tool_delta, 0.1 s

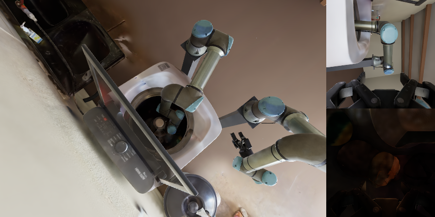R 112 1718 256, 13 85 52, -88 -14 46, 88. L 453 1140 57, -43 -5 90, 13 -99 1, 88. Camera 1806, 0 98 18, 100 0 0

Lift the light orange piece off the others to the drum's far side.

R508498515 L500500500
